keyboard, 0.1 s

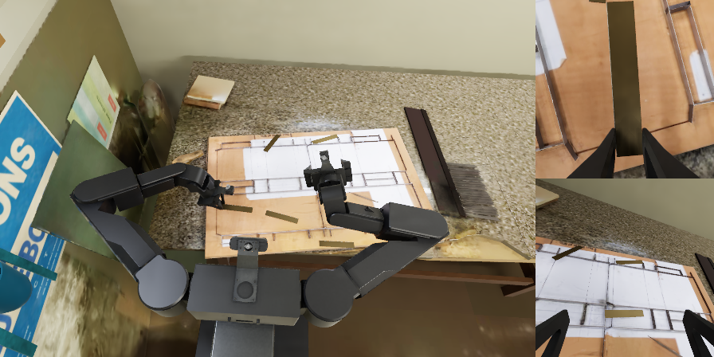R 212 795 596, 6 38 92, 96 -28 5, 99. L -153 996 551, 41 91 -9, -19 -1 -98, 23. Camera 1088, 2 83 56, 100 -2 0

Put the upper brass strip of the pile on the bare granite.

R> x1 L> a14 w3 x11
